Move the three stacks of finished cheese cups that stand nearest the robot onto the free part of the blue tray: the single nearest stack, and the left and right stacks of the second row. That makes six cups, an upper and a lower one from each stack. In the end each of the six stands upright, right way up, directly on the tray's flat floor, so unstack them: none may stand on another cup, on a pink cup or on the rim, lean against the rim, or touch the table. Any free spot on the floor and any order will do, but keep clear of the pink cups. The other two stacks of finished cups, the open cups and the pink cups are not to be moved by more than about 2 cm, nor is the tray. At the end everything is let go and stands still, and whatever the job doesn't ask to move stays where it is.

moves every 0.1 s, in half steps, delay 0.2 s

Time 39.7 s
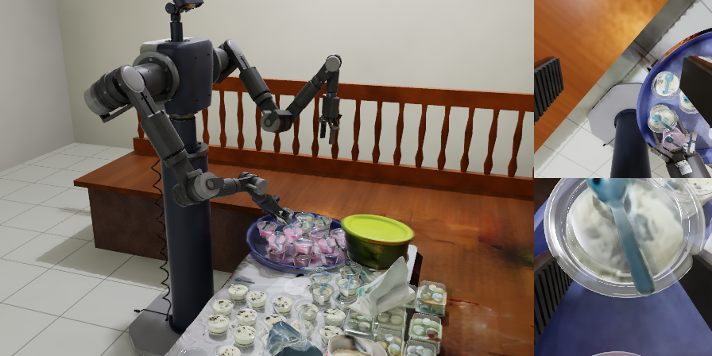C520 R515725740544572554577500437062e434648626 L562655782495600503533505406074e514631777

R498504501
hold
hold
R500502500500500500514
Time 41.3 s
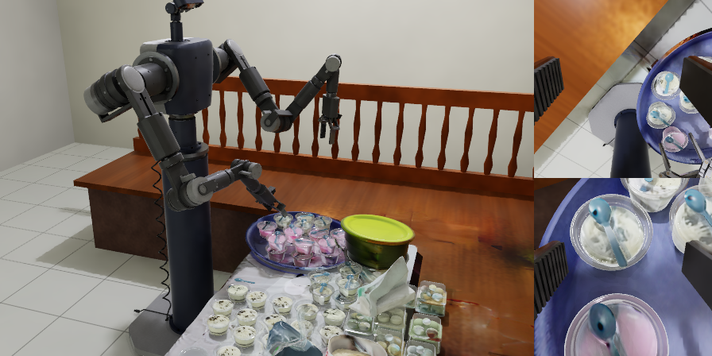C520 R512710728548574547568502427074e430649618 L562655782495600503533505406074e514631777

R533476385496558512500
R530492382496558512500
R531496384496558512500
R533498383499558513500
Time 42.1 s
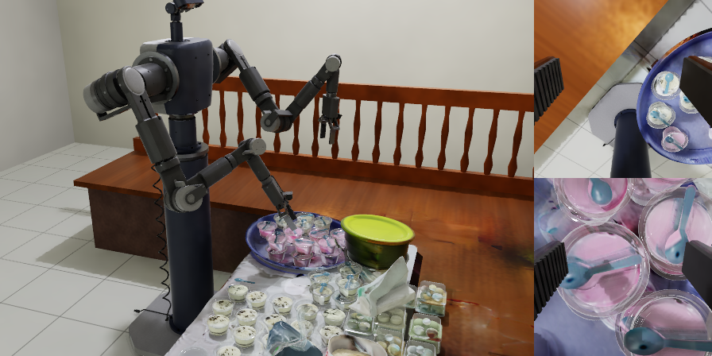C520 R524703678550586496488502401074e428651624 L562655782495600503533505406074e514631777

R534500380507560512500e543476501
R533506383505558513500
R533514395506554511500
R525530420504544509500
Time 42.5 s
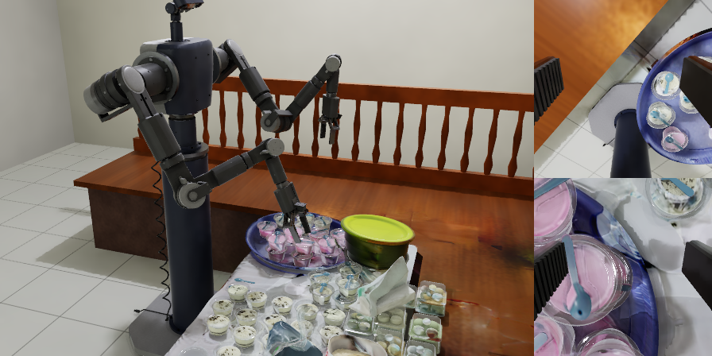C520 R531704652535591480446502416074e435648626 L562655782495600503533505406074e514631777

R519540442504536509500
R510538477504520505500
R507532497501508502500
R501520502
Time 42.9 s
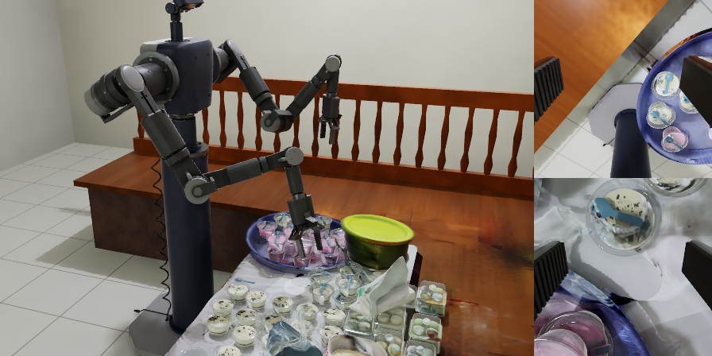C520 R535711637522594473423500436074e442644629 L562655782495600503533505406074e514631777

R499506503
hold
hold
hold
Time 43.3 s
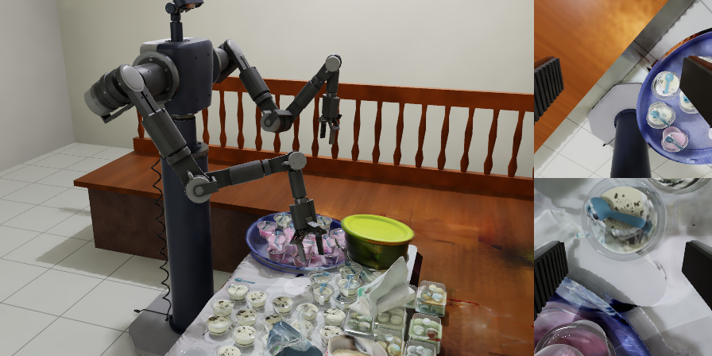C520 R536714637520594473422499438074e443643631 L562655782495600503533505406074e514631777

hold
R498518501
R499536503
R495562504
R493578505
R500566494
R509548484
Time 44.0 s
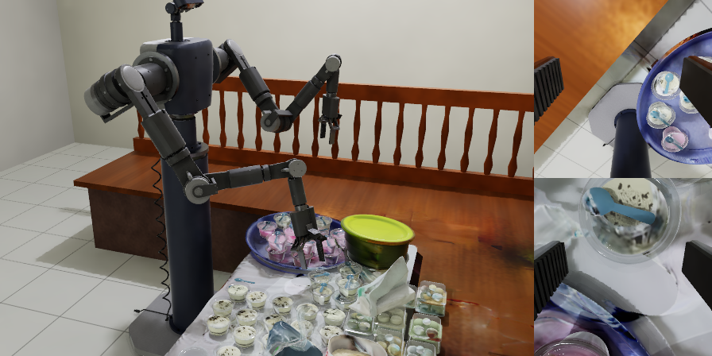C520 R537723637522594473421500438074e442644632 L562655782495600503533505406074e514631777

R515526477
R519510476
R513500484500500500495e513488484
R504498494500500500495e505494485
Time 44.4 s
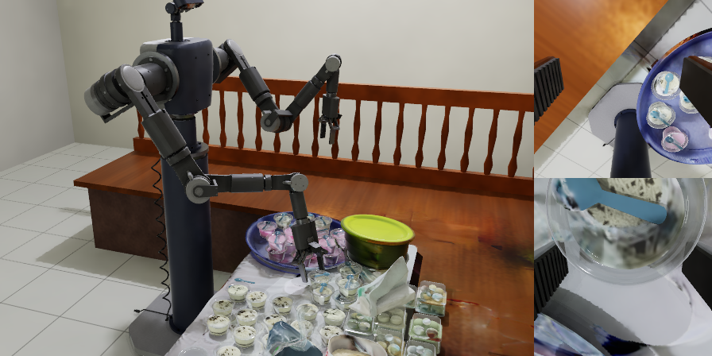C520 R538732634521594473421499438074e443644632 L562655782495600503533505406074e514631777

R502498495500500500494
R499500498500500500494
R499500498500500500495
R499502498500500500494
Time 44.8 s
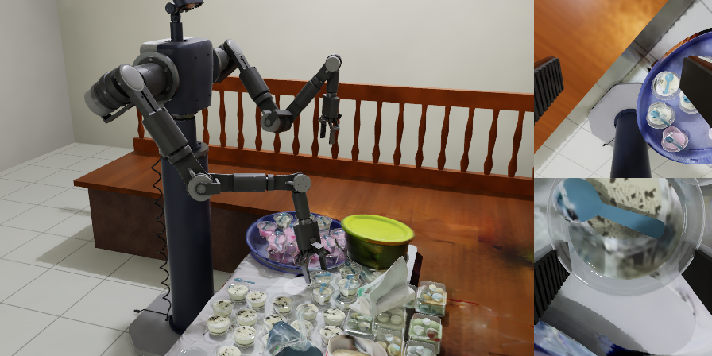C520 R539732633521594474422500438070e445642631 L562655782495600503533505406074e514631777

R499500498500500500507
hold
hold
hold
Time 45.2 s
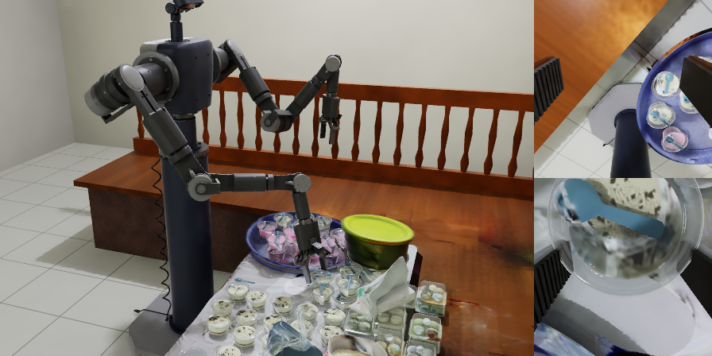C520 R540732633521594474422500438068e445642631 L562655782495600503533505406074e514631777

hold
R500484504
R498468507
R499440513
R497418520
R498396529
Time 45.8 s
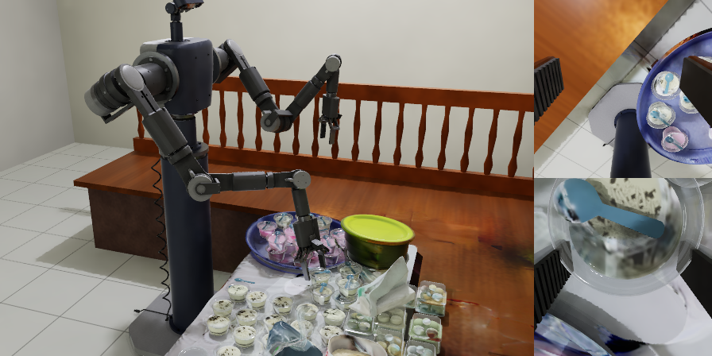C520 R538727634520594473421499438068e445642630 L562655782495600503533505406074e514631777

R498382535
R499398558500490496500
R499416582500482496500
R493452605500474500500e516488524
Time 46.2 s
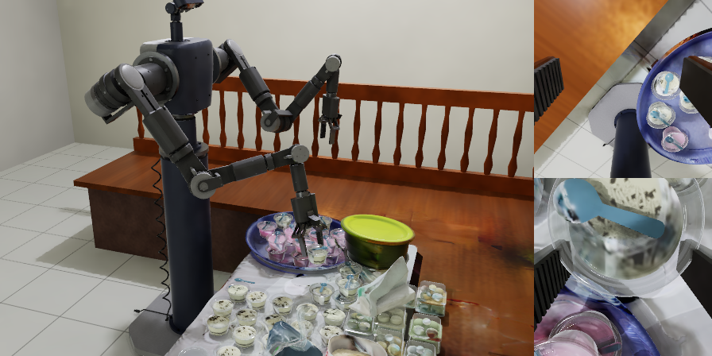C520 R536707640520594473422499438068e446640630 L562655782495600503533505406074e514631777

R494478624500468500500e512488532
R485490625499464498500
R478496628502464499500
R469498627500464500500
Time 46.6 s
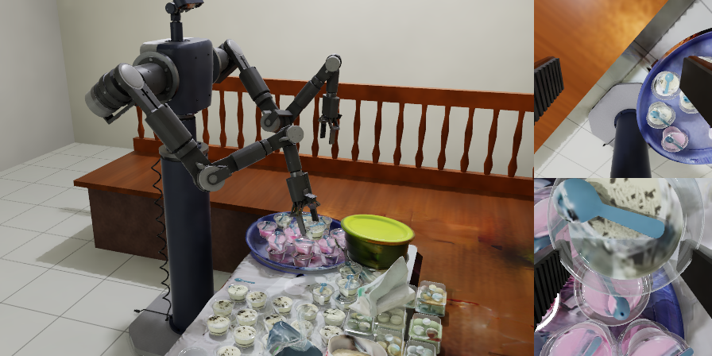C520 R535698661526594478436499424068e449638636 L562655782495600503533505406074e514631777

R465498627500464500500
R455500624502466499500e499498530
R447500620502466499500e497498527
R450508605499468498500
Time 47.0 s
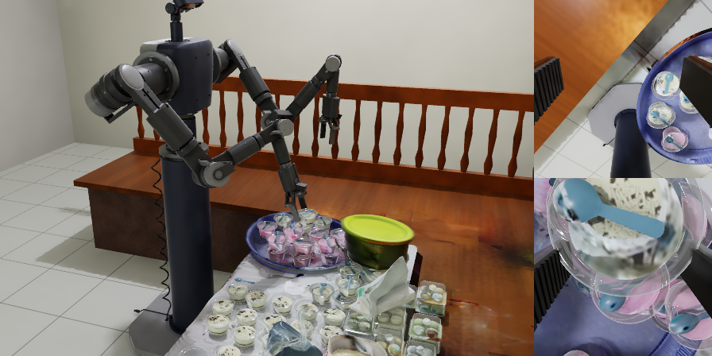C520 R528698687530594485458499409068e447639644 L562655782495600503533505406074e514631777

R452520599500470500500
R461554572501478502500
R475580546500488500500
R484598519
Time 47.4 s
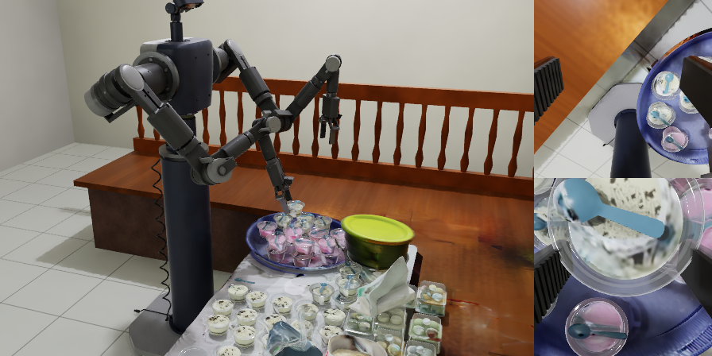C520 R519701709534594493479501402068e445640649 L562655782495600503533505406074e514631777

R489602506e483512500
R493586498e491508499
R497568497
R497546499
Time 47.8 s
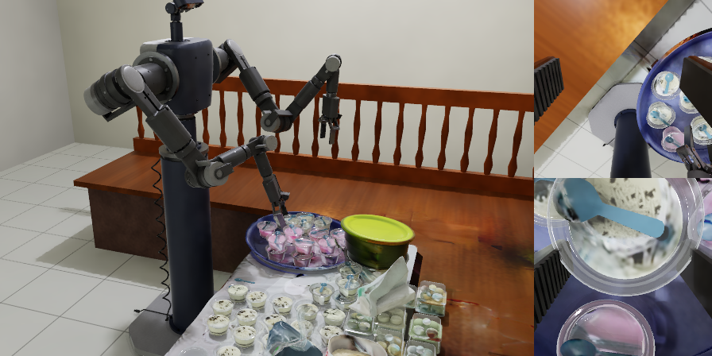C520 R517719713535594495483501402068e441643651 L562655782495600503533505406074e514631777

R496530500
R498514501
R498504501
hold
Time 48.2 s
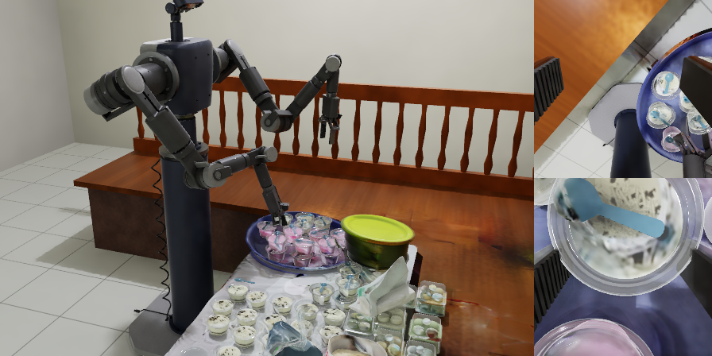C520 R517728712534594494483500402068e439644652 L562655782495600503533505406074e514631777

hold
R499504503500498500514
R501506502500498500508
R492504501501500502506
R484500502
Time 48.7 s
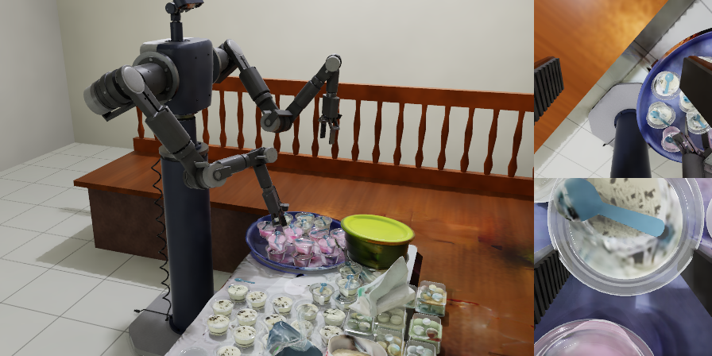C520 R516729712534594494483500401071e439644652 L562655782495600503533505406074e514631777

R480500503
R478500504
R485474501
R496448495
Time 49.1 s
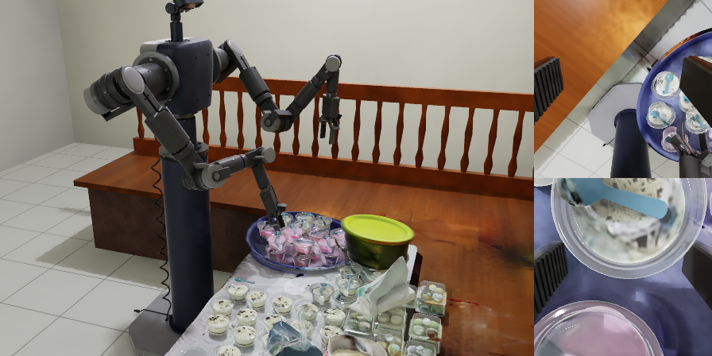C520 R513729713533594495483500401074e438645651 L562655782495600503533505406074e514631777

R503416492
R508394486
R515406466501506497500
R518424446501510497500
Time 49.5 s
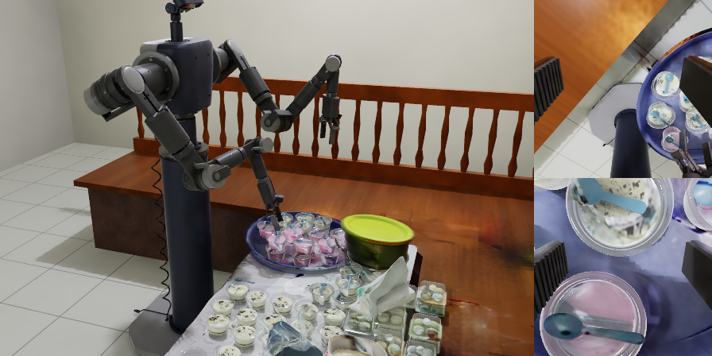C520 R511717712532595494483500401074e439644649 L562655782495600503533505406074e514631777

R522458411499516498500
R530482386499520498500e510496426
R530498369498524501500e505498417
R531498362497524499500
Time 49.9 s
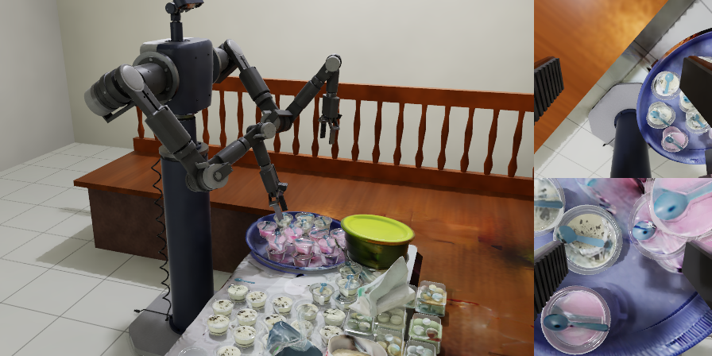C520 R514704699533594492475501403074e443643640 L562655782495600503533505406074e514631777

R527502363500524500500
R527502363500526500500
R527502363498524501500
R527504363498522501500
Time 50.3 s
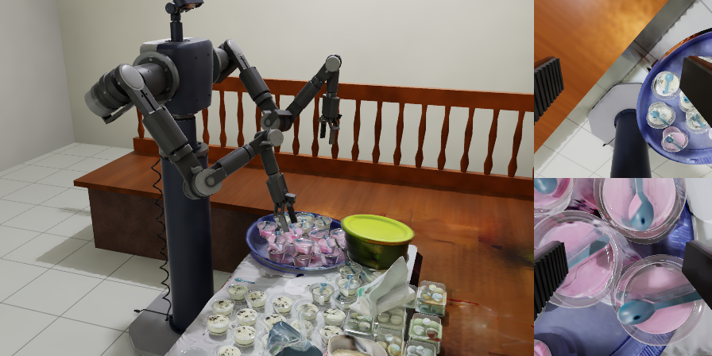C520 R520704672530594486458500409074e442643625 L562655782495600503533505406074e514631777

R530512365499520498500
R529520367500516500500
R526528370498510501500
R529532374498508501500
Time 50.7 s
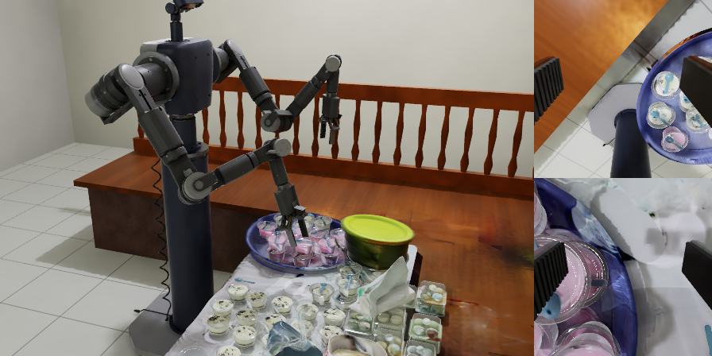C520 R527705646529594482445501416074e440641612 L562655782495600503533505406074e514631777

R522532393
R518528412e486498475
R513520439e491502486
R508516459
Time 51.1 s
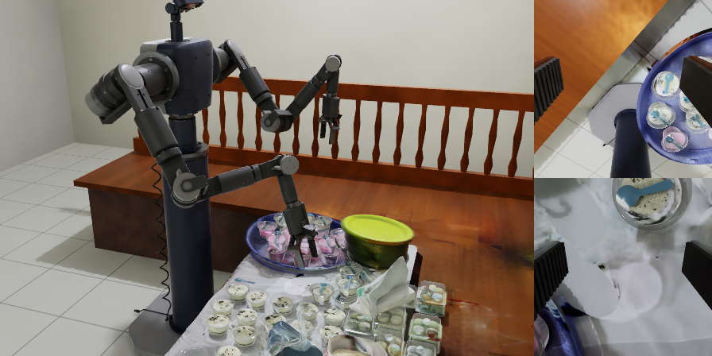C520 R533711623528594481442500418074e437639602 L562655782495600503533505406074e514631777

R504508481
R500502494
hold
hold
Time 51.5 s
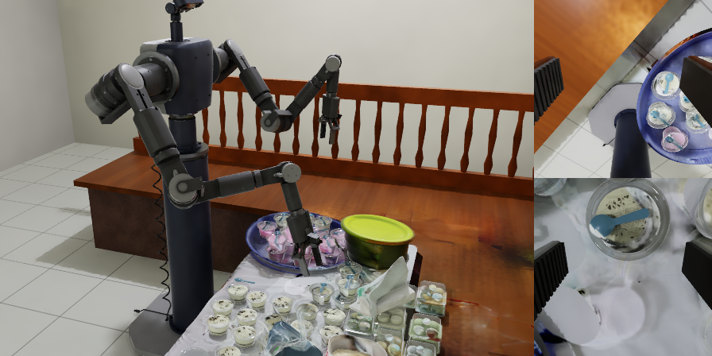C520 R534714615528594480442500419074e436639600 L562655782495600503533505406074e514631777

R500518500
R498536501
R491562499
R490580502
R499570496
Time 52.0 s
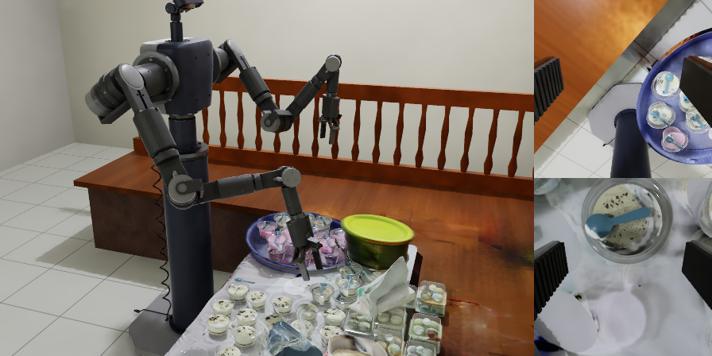C520 R535719615528594480441500419074e435640601 L562655782495600503533505406074e514631777

R511550489
R521526483
R525510482
R515500490500500500495
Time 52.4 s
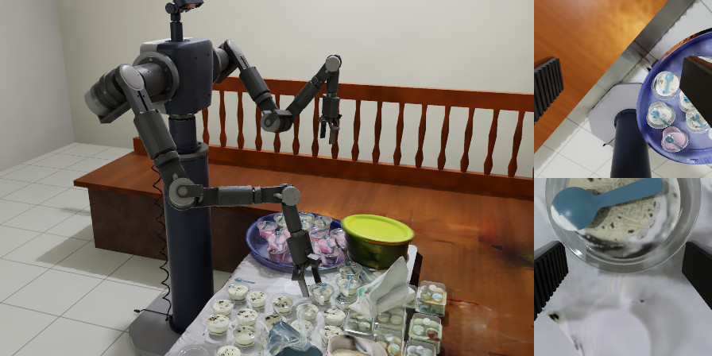C520 R535732613527594480442500419074e435642604 L562655782495600503533505406074e514631777

R506498498500500500495
R502500499500500500495
R500500500500500500494
R500500500500500500495
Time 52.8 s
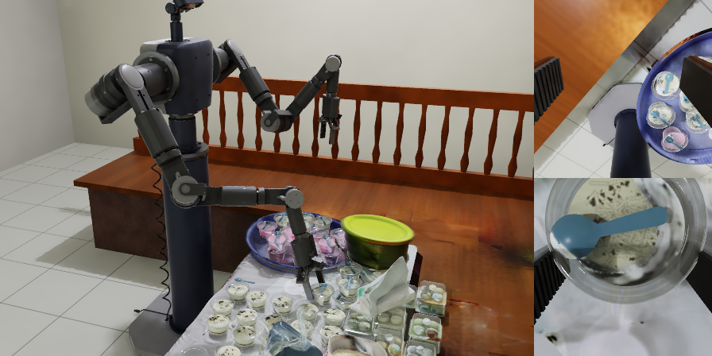C520 R538732611527594480442500419071e437641605 L562655782495600503533505406074e514631777

R500500500500500500495
R500500500500500500507
hold
R497486508
R491472516
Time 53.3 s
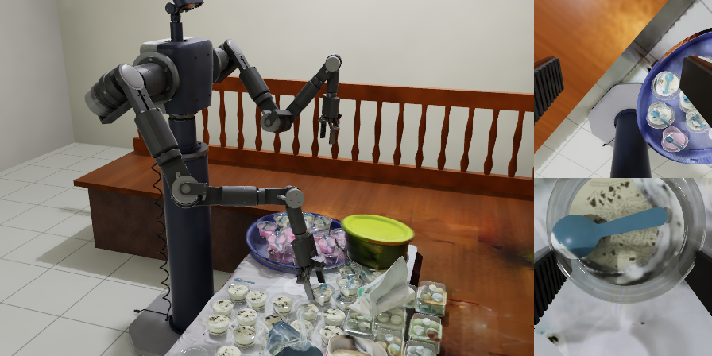C520 R538732611527594480442500419070e437641605 L562655782495600503533505406074e514631777

R486446531
R481426541
R478412560
R474404572
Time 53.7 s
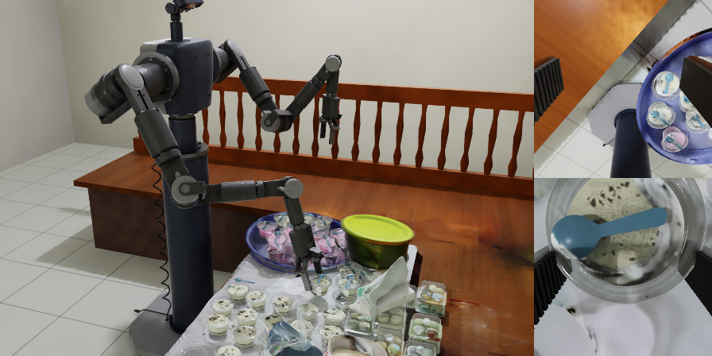C520 R535724616527594480441499419070e437641604 L562655782495600503533505406074e514631777

R473410587501496497500
R475418597501494497500
R475438610499492498500
R477452620499492498500
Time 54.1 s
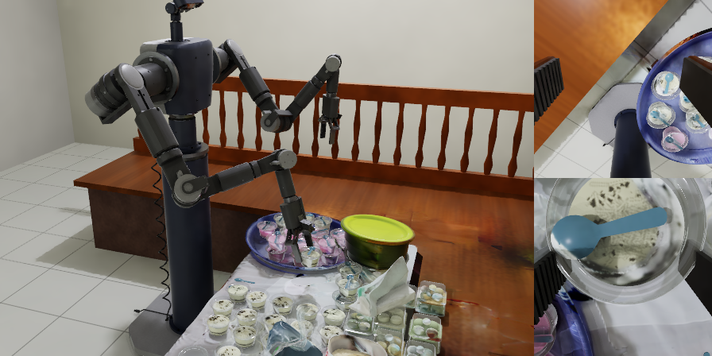C520 R528706631526594480442499419070e438641606 L562655782495600503533505406074e514631777

R472472628502488499500e512512572
R470488631502484499500e506514573
R452498627502472499500
R441498621502462499500
